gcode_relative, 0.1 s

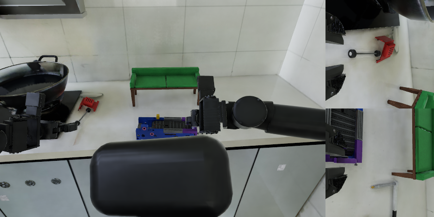R 548 -164 83, 75 -7 -66, -9 -100 1, 22. L 615 353 50, 83 -21 -51, -25 -97 0, 38. Camera -67 20 562, 83 -7 -55, -8 -100 0

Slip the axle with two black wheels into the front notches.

T1 G91 G1 X0.0 Y0.0 Z0.0 A0.0 B0.0 C0.0 S22.7
T2 G91 G1 X2.2 Y-0.2 Z-1.3 A0.0 B0.0 C0.0 S38.9
